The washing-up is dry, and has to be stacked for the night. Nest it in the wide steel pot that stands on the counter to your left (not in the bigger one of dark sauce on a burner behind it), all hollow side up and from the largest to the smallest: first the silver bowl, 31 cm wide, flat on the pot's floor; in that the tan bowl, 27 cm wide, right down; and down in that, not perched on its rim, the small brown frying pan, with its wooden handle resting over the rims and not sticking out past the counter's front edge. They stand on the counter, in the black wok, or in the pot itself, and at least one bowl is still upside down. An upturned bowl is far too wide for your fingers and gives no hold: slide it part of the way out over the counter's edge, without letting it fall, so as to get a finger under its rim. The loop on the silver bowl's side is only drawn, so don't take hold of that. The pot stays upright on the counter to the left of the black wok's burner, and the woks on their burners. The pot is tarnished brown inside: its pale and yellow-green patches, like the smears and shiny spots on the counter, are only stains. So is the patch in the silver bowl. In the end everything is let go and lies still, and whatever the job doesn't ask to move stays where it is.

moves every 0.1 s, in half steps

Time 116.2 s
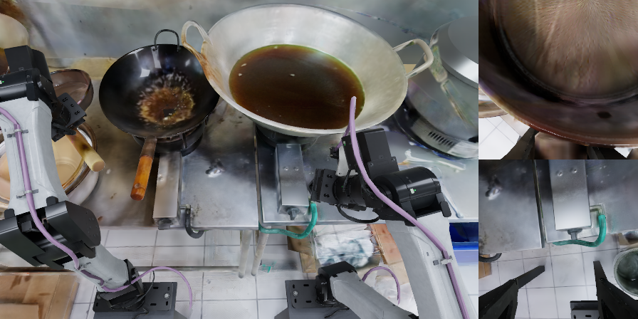C556 R552642324484587546597523489056 L396637363473588540567487573027

L422578470478440502490
L424582475475440506490
L423586479473438508490
L423582479475440512490
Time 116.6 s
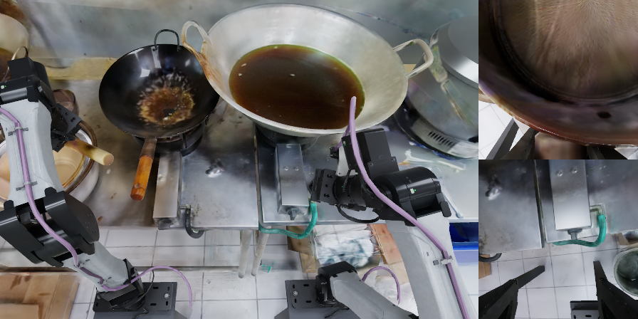C556 R552642324484587546597523489056 L390646360471591528546488588027

L424578475477442516490
L426586471477452514490
L428594471475460512490
L438578476475472514490
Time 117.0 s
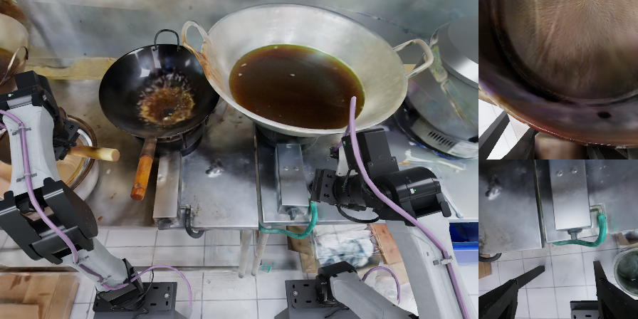C556 R552642324484587546597523489056 L385657358469593520527489596027

L441584482475482510490
L445590484475490508490
L449582484475492508490
L453588483473494508490
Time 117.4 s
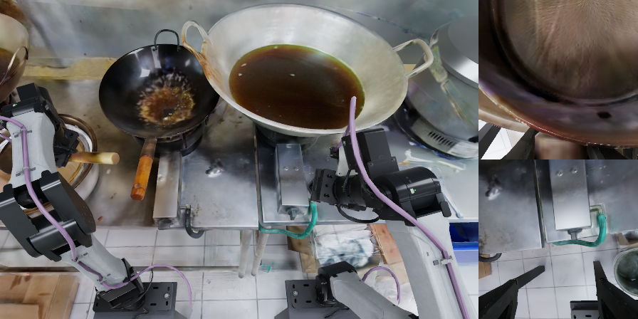C556 R552642324484587546597523489056 L381666358470594517521489597027

L459582481475498506490
L465568482475498508490
L467562480475500508490
L467560480475500510490
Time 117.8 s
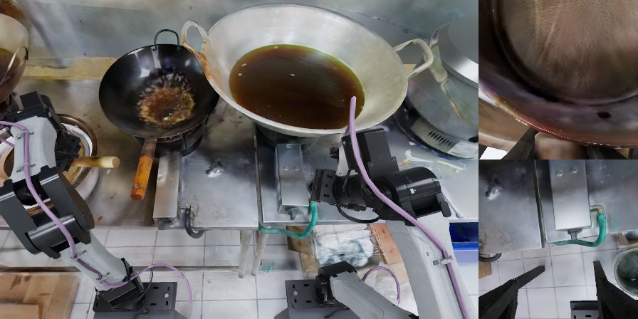C556 R552642324484587546597523489056 L380672359472594517521489597027

L469560478475500510490
L472554474473498510490
L472552472473498510490
L472550472473498510490
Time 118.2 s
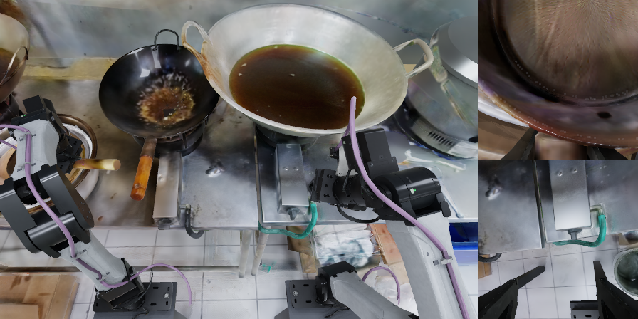C556 R552642324484587546597523489056 L380675360472594517521488597027

L472552472473498510490
L472552470473498508490
L472554470473498508490
L474550468473500508490
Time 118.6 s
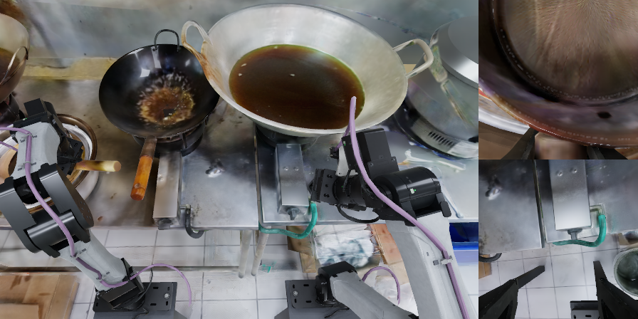C556 R552642324484587546597523489056 L379678360472594518520487597027

L476544468471500510490
L476540470471500510490
L476536470473500510490
L476536470471500510490
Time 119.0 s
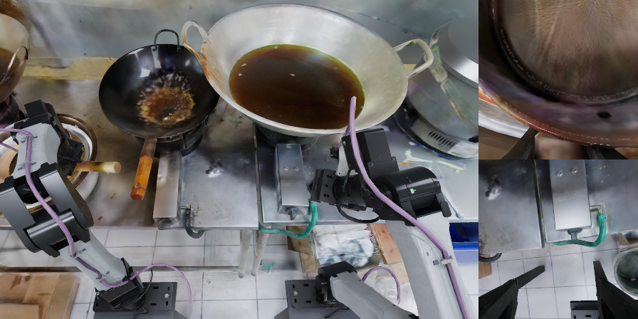C556 R552642324484587546597523489056 L379679360473595518521488597027

L478534468471498510490
L478530468473498510490
L480516471479496511490
L484504477485498511490
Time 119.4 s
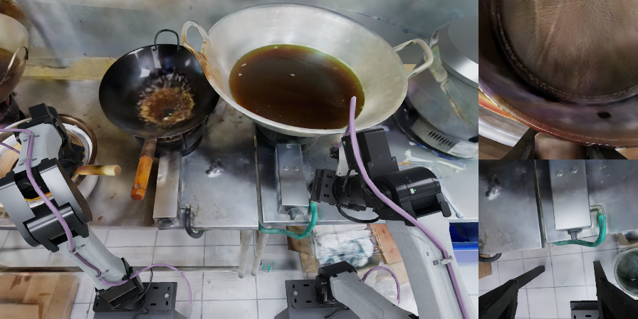C556 R552642324484587546597523489056 L377683358472595511522495598027

L487502479487498507490
L489498483491498507490
L493496487494496506490
L497496492
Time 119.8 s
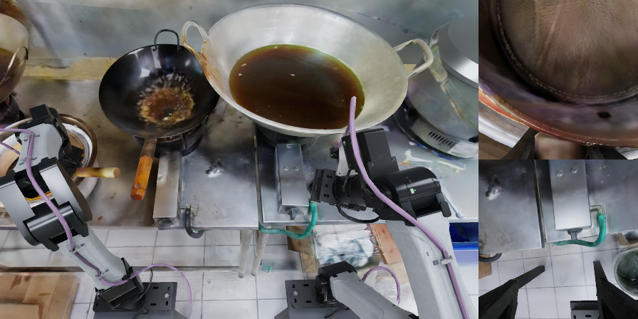C556 R552642324484587546597523489056 L376684356469595507522500598027

L498496496
hold
hold
L502496502
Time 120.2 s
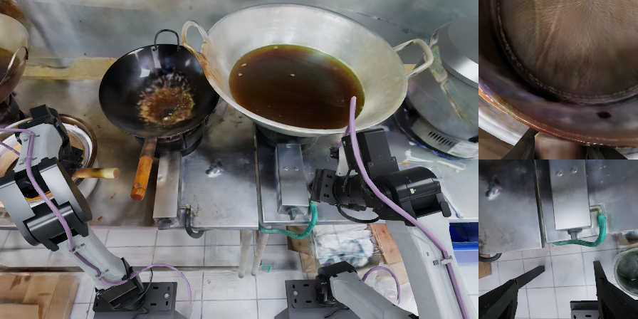C556 R552642324484587546597523489056 L376684356468595506521501598027

L502498502
L500496504
L500496502
hold
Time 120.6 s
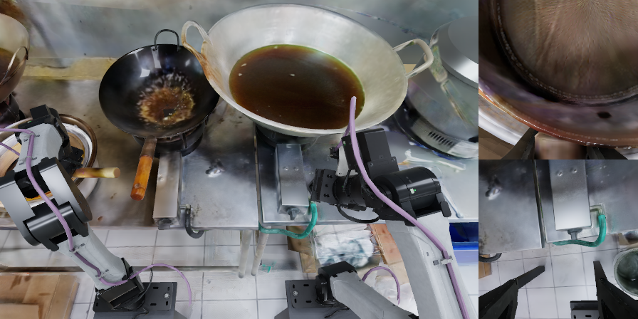C556 R552642324484587546597523489056 L376684356468595506520501598027

L500496502
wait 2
L500498502502502500526
L500498502502502500526
L500498502502502498522
L504506498
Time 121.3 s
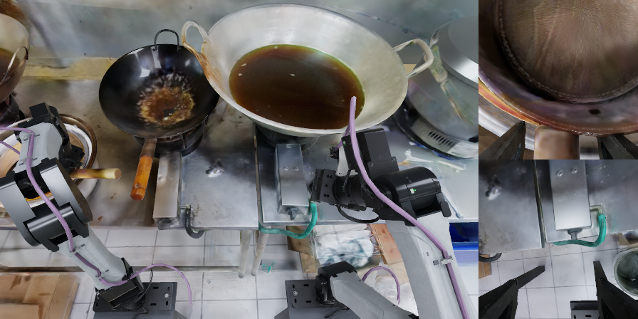C556 R552642324484587546597523489056 L375682356466594507521500598051

L504510496
L504510496
L504510496
L504510496
L508496495
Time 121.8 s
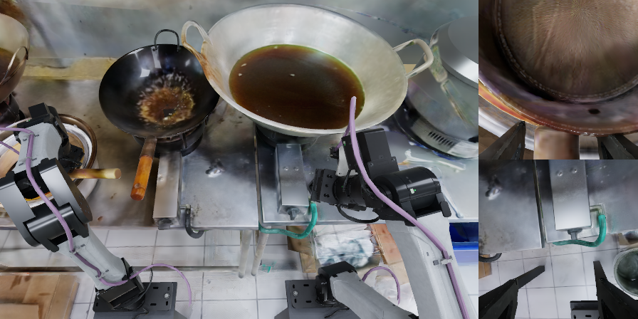C556 R552642324484587546597523489056 L375682356467594507521500598051

L514480495
L523456492
L531434488
L538418479
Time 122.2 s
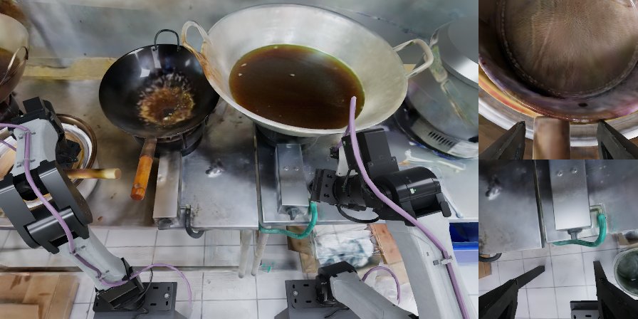C556 R552642324484587546597523489056 L375674358466593511521496598051

L545418465492500497500
L554428440485500491500
L558438420479502486500
L549468427477502486500
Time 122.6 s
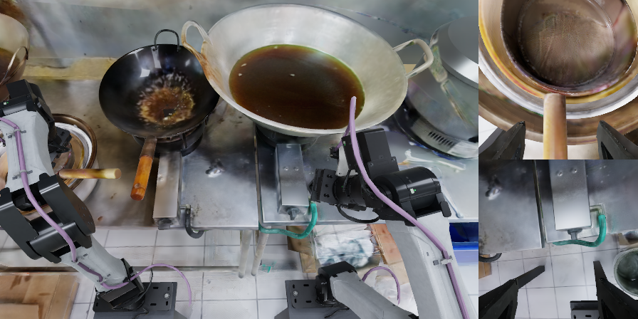C556 R552642324484587546597523489056 L377660356462591515520492598052

L542496443477502486500
L537520458477502484500
L532528468479504484500
L528526474481504487500
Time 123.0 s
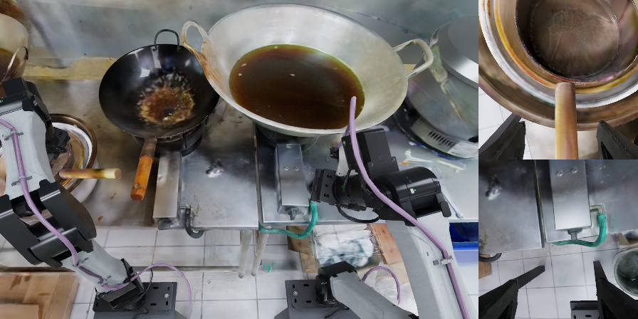C556 R552642324484587546597523489056 L379656351463592513520494598052

L528526476483504487500
L525524480485502489500
L519522483487502489500
L515518489491502491500
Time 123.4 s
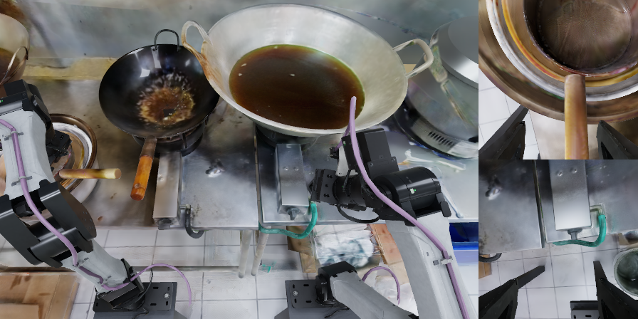C556 R552642324484587546597523489056 L380657349465593509520498598052

L512516495492502493500
L508514501496502496500
L504512502
L502508502
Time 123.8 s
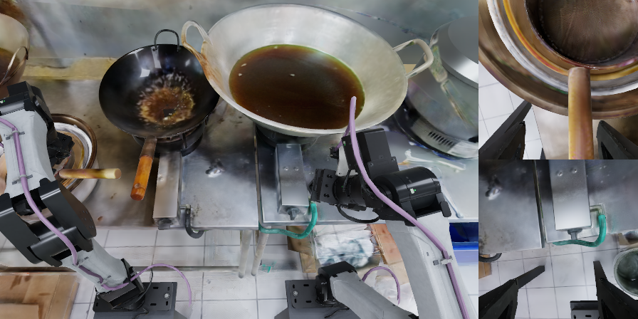C556 R552642324484587546597523489056 L382659348468595507520500598052

L500502502
hold
hold
hold
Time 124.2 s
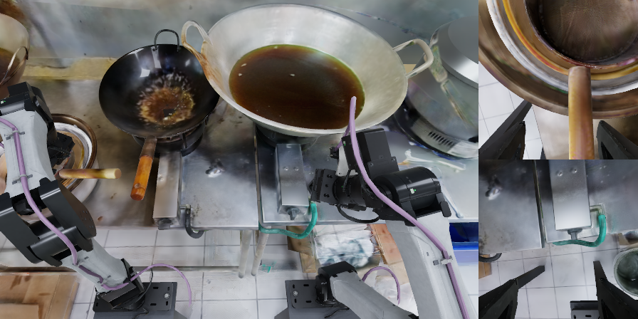C556 R552642324484587546597523489056 L382659348468595507520500598052

hold
hold
hold
hold
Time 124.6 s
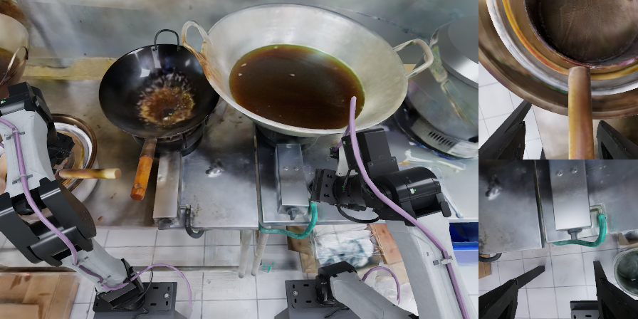C556 R552642324484587546597523489056 L382659348468595507520500598052

hold
hold
hold
hold
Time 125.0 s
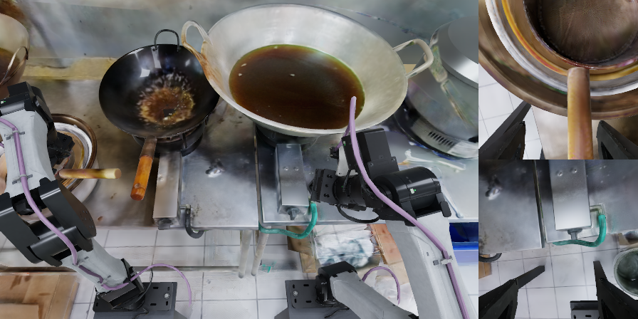C556 R552642324484587546597523489056 L382659348468594507520500598052

done
